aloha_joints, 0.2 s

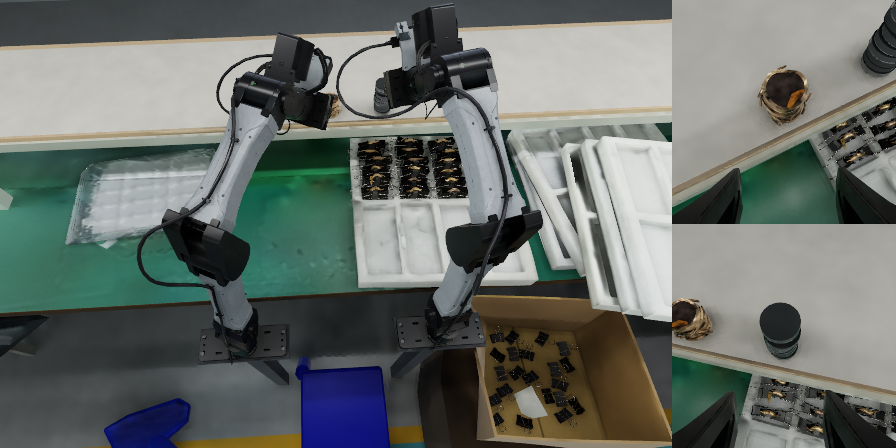R joints 12 98 126 -72 0 0, 410 -140 386, 69 16 -71, 22 -97 0, 52. L joints -25 101 117 -63 0 0, 412 34 339, 62 -30 -72, -43 -90 0, 57. Camera -190 24 918, 48 -3 -88, -6 -100 0
[-0.444, 1.766, 2.045, -1.093, 0.005, 0.002, 0.58, 0.215, 1.719, 2.196, -1.264, -0.005, -0.008, 0.53]

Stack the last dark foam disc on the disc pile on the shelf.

[-0.444, 1.766, 2.045, -1.093, 0.005, 0.002, 0.59, 0.216, 1.717, 2.199, -1.296, -0.004, -0.007, 0.54]
